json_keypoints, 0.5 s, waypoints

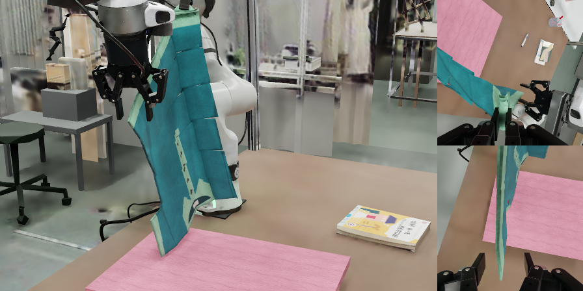R 166 -167 483, -6 22 -97, 96 28 0, 56. L 141 70 667, 20 -62 -76, 41 -65 64, 12. Camera 819 -1105 776, -43 85 -30, 89 45 0
{"right": {"points": [173.3, -193.0, 600.1, 129.3, -177.6, 483.2, 202.2, -156.1, 483.2]}, "left": {"points": [118.0, 145.3, 757.9, 148.0, 60.0, 677.4, 135.0, 80.6, 657.0]}}

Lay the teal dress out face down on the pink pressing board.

{"right": {"points": [168.8, -188.2, 600.7, 150.3, -163.4, 484.4, 169.5, -157.8, 484.2]}, "left": {"points": [118.1, 145.3, 758.1, 145.5, 63.8, 673.8, 137.3, 76.7, 661.0]}}
